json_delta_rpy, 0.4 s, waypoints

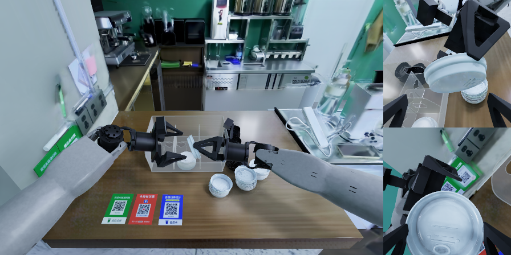R 616 37 229, 17 98 4, 65 -8 -76, 80. L 620 92 235, 22 -93 -31, -94 -12 -31, 89. Base. Camera 155 60 635, 81 0 -58, 0 -100 0

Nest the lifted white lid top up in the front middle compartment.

{"right": {"position": {"x": 4.5, "y": 9.3, "z": 4.3}, "rotation": {"roll": 15.0, "pitch": 3.4, "yaw": 0.4}, "grip": 0.84}, "left": {"position": {"x": -6.9, "y": 2.7, "z": 4.3}, "rotation": {"roll": -14.6, "pitch": -3.0, "yaw": -1.0}, "grip": 1.00}}
